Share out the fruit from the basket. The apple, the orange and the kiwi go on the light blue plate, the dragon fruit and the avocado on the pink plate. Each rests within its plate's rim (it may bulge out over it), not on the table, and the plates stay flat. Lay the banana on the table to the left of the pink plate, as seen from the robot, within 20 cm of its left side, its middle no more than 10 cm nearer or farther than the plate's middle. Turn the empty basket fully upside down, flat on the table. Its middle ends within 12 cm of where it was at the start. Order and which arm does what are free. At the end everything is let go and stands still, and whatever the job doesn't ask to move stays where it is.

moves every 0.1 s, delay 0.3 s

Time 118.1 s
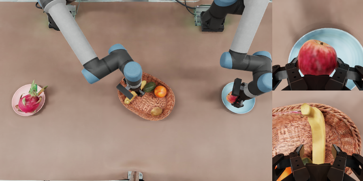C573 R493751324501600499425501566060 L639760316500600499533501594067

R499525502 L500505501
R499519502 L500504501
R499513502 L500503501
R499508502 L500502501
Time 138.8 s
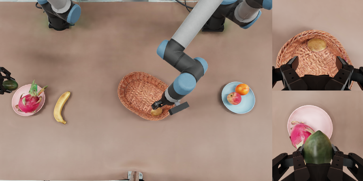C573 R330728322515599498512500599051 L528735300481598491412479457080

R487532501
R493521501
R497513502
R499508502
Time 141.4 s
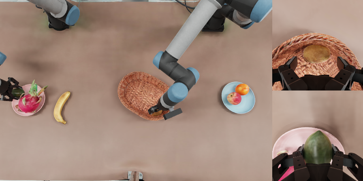C573 R320762322516599498515500599051 L525755297481598492411479460084

R501503500 L497514500
L498510500
L498506500
L499505500
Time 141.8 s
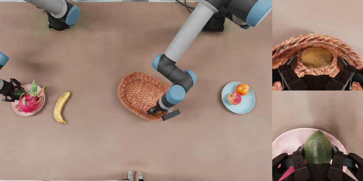C573 R321765322516599498515500599051 L524761297481598492411479460084

L499504500
L499504500
L499502500
hold
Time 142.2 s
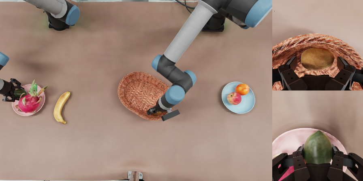C573 R321765322516599498515500599051 L524762297481598492411479460084

hold
hold
hold
R500500500500500500516 L500499499500500500460
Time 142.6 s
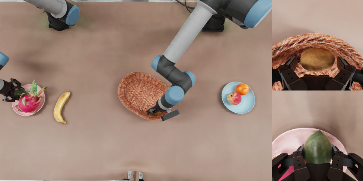C573 R321765322516599498515500599051 L524763297481598492411479460084

R500500500500500500516 L500499500500500500460
R500500500500500500516 L501499500500500500460
R500499500500500500516
R500499500500500500511 L501499500500500500460
L501499500500500500460
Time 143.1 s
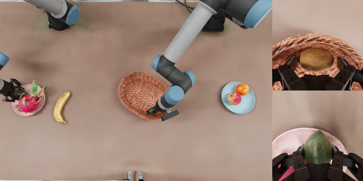C573 R321765322516599498515500599053 L524763297481598492411479460078

R498489500 L501489500500500500460
R497479500 L501479500500500500460
R494464501 L500464500
R492452500 L500452499
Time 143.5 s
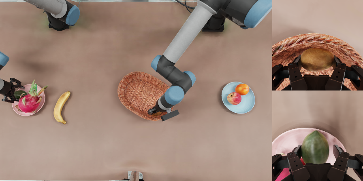C573 R321765322516599498515500599067 L524763297481598492411479460060

R488433500 L505434500
R485417501 L510419500
R493404503 L537429504499498500490
R502396505498501502500 L562443507499497500490
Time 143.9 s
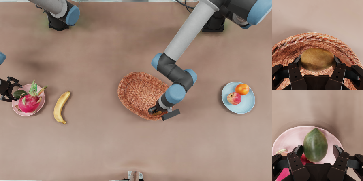C573 R320759322516599498515499599067 L524756297481598492411480460060

R531412508496503503500 L584463510499495500490
R557430511494504504500 L600479512500494500490
R581454514493505505500 L608490514500494500490
R596474515493506505500 L612496515500493500490
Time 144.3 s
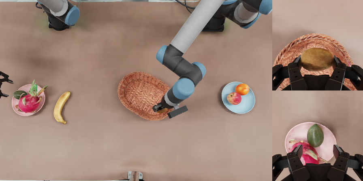C573 R319738323516599498515500599067 L531740298481598492411480459060

R605487516492506506500 L614499515500493500490
R609495517492507506500 L614500516500493500490
R611498517492507506500 L614501516500493500490
R612500518492507506500 L614501516500494501490
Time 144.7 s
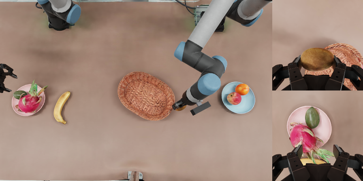C573 R336725326512599493519505598067 L556736301482598491413480454060

R612501518492506505500 L614501516500494501490
R612501518491506505500 L615501516499494501490
R612501518491506505500 L615501516499493500490
R612501518491507506500 L615501516499493500490
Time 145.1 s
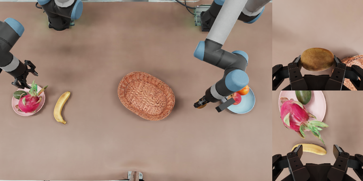C573 R363725329507599486524512596067 L584737304483598490416480449060

R612501518491507506500 L614501515500493500490
R612501517491507506500 L614501515500493500490
R612502517492507505500 L610504515500494500490
R612503517492506505500 L607507515500494500490
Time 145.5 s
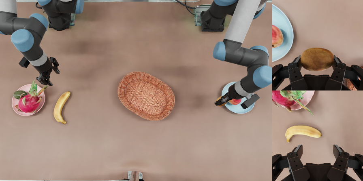C573 R390726333502598479529519594067 L612737308483598489419480445060

R613502516492506505500 L592514514500495500490
R613502516492506505500 L579521512500497500490
R613501516491507505500 L560524510
R613501516491507505500 L544524507
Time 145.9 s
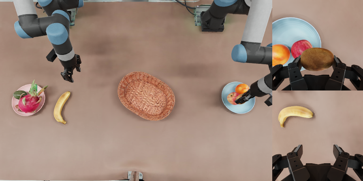C573 R417727338496596473533527591067 L638738311484598488422480440060

R614502516491507505500 L528519505
R614502516491507505500 L516513503
R614502516492506505500 L509508502
R614502517492506505500 L504505502
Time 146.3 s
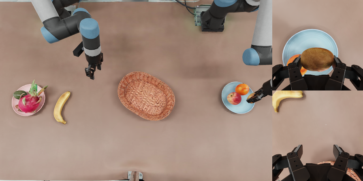C573 R444728342490594468536534587067 L654743313484598487424480439060

R614502517492506506500 L502504501
R614502517492507506500 L501503501
R614503517492507506500
R614503517491507505500
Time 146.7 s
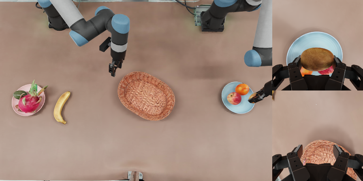C573 R472728346484591462539541582067 L657745314484598487424480439060

R610506516492506505500
R605508516492505504500
R591515514494504504500
R578521512496503503500
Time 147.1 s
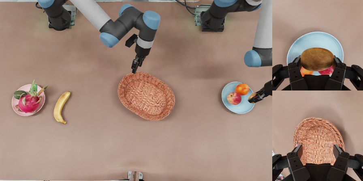C573 R499729350477588458542548577067 L658745314484598488424480439060

R558523509497502502500
R543523507
R527517504
R516511502
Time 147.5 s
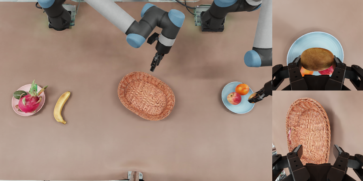C573 R522732353473585454543553573067 L658745314484598488424480439060

R509506501
R505502500
R502500499
hold
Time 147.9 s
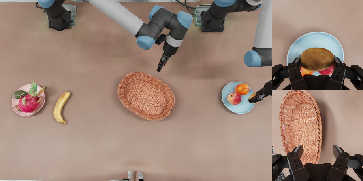C573 R530737354472584453543554572067 L658745314484598488424480439060

hold
hold
hold
hold
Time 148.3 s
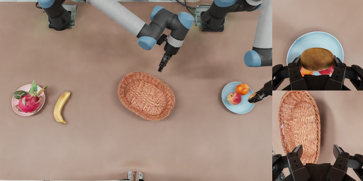C573 R531738354472584453543555572067 L658746314484598488424480439060

R496510495500500500489 L502509501
R493520491500501500489 L504519503
R489533484500501500489 L503533502
R486543479 L502545502
R485546477 L500547501
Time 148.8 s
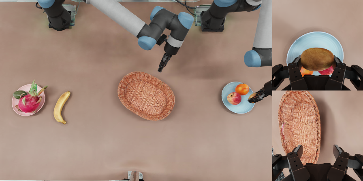C573 R531738354472584453543555572066 L658746314484598487424480439060

R485546477 L498546500
R486540480 L497540499
R488535483 L496534499
R490529486 L496529499
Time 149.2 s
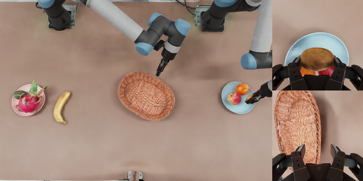C573 R528746350472584453544555571055 L658754314484598487424480439060

R492525488 L496526499
R494519491 L498519500
R496514494 L498514500
R497509497 L499510501
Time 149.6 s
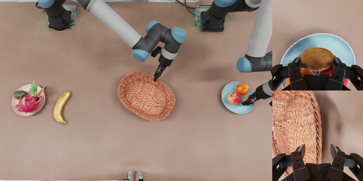C573 R525754345472584453544555571055 L657762313484598487424479439060

R498507499 L500507501
R499505500 L500505502
R499504500 L500504502
R499503500 L500504502
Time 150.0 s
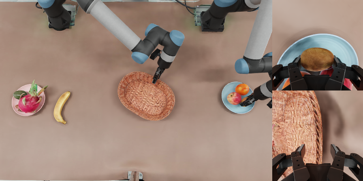C573 R524757344472584453544555571055 L657765313484598487424479439060

L500503501
hold
hold
hold
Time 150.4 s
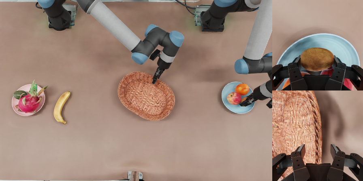C573 R524758344471584453544555571055 L657766313484598487424480439060

hold
hold
R501499500500500500460 L500499500500500500520
R501499500500500500460 L500499500500500500520
R501499500500500500460 L500499500500500500520
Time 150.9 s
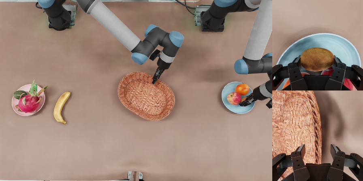C573 R524759344471584453544555571055 L657766313484598488424480439060

L500499500500500500520
R501499500500500499460 L500499500500500500518
R501499500500500499474
R501499500500500499485
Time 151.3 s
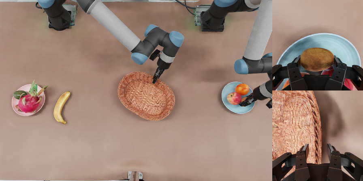C573 R524759344471584454543555572033 L657766313484598488424480439070

R500499500500500500485
R500499500500500500487
R499499500500500500488
R499499500500500500489
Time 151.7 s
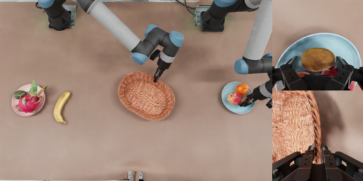C573 R524758344472584454544554572013 L657766313484598488424480439080

R499499500500500500490
R499499500500500500490
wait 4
R500489500 L502491501
R501479500 L503481502
R500470499502493503490 L505469504
R500465497504485507490 L507460506
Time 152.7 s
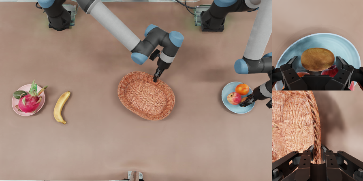C573 R524758344472584454544554572011 L657766313484598488424480439080

R499463493506476511490 L510444508
R497462490508469514490 L512431510
R496464488509464516490 L510422523
R496467487509461518490 L508417535
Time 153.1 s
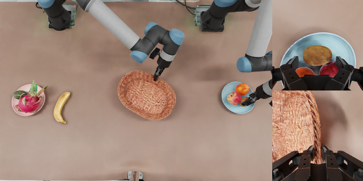C573 R523753344472584454539554575011 L658760314484598488424480439080

R495469487509460519490 L499428555
R495471487509459519490 L492441572
R494471487508459520490 L486456586
R494471486507459521490 L481466595
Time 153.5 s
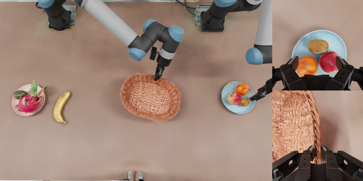C573 R522745341474584452509551585011 L660742318484598487424480439080

R494471485504460523490 L480473594
R493471484503460524490 L480478592
R493471484500461525490 L482482581
R492472483499461526490 L484485572
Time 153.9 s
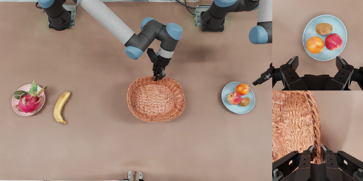C573 R521738338477583450471543585011 L657729337484598487424480439080

R492472483497462527490 L487489556
R492472482496463528490 L490493544
R492472482495464529490 L493496529
R492472482494465530490 L496499518
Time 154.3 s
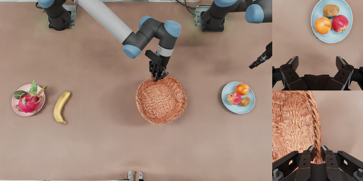C573 R519731334478579443436533570011 L653723357484598487424479439080

R492472482493466531490 L498501511
R492472482491467531490 L499502506
R492471482490469532490 L499502504
R492471483489470533490 L500502503
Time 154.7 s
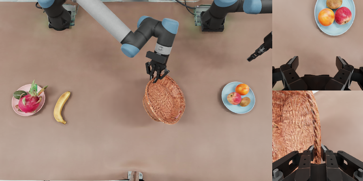C573 R517725330479572434412516545011 L651721365484598487424479439080

R492470483489471534490 L500502502
R492469484488472535490
R492471484488473536490
R492473484487474537490
